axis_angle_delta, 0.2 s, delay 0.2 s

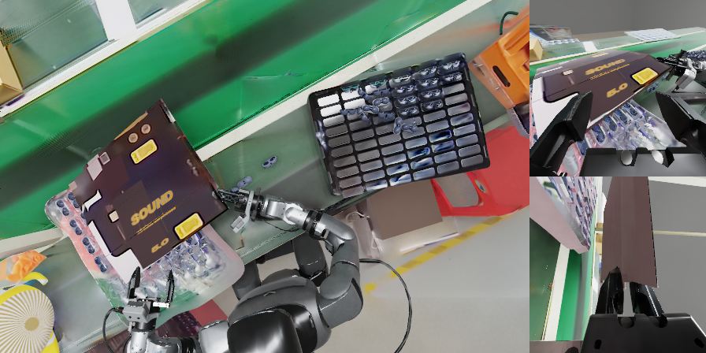R 305 73 145, 55 83 9, -10 -4 99, 10. L 164 276 203, 89 -39 -24, -40 -92 4, 80. Camera 287 -93 1032, 2 3 -100, -33 -94 -3

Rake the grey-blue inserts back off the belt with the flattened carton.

right position: -1.9 4.8 -0.6; rotation: 0.16 -0.45 0.88 7.1; gripper: 0.0
left position: 0.0 0.0 0.0
